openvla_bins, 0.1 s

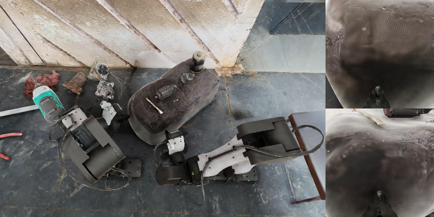R 16 96 775, -31 -75 59, 95 -26 17, 0. L -144 35 808, 77 -25 59, 57 69 -45, 0. Camera 842, -1 -47 -88

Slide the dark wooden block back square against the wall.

125 125 129 128 130 129 0 126 124 130 129 129 127 0
